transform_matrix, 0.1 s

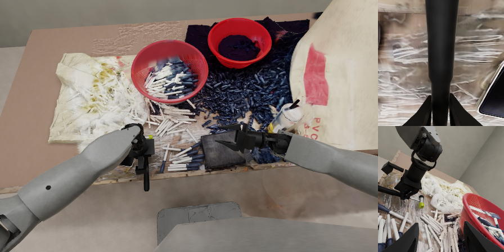R 403 -77 213, 25 97 0, 84 -22 50, 48. L 406 225 32, -6 1 -100, -3 100 1, 19. Base. Head -6 66. Camera 165 55 841, 41 -4 -91, -10 -100 0
right matrix: -0.486 0.837 0.251 0.403 0.128 -0.216 0.968 -0.077 0.865 0.502 -0.002 0.213; gripper: 0.048
left matrix: -0.998 -0.025 -0.056 0.406 -0.026 1.000 0.013 0.225 0.055 0.014 -0.998 0.032; gripper: 0.019
base: 0.000 0.000 0.000
head: -0.101 1.150

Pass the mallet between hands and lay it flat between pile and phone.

right matrix: -0.485 0.837 0.252 0.403 0.128 -0.217 0.968 -0.077 0.865 0.502 -0.002 0.213; gripper: 0.050
left matrix: -0.998 -0.014 -0.061 0.400 -0.015 1.000 0.006 0.217 0.061 0.007 -0.998 0.024; gripper: 0.000
